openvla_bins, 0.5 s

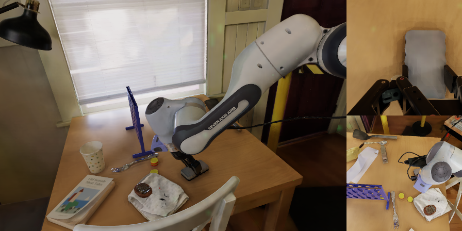R 78 209 825, 39 69 61, 57 33 -75, 52. Camera 595, -7 -88 -47

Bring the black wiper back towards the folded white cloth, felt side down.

128 128 128 128 127 128 215
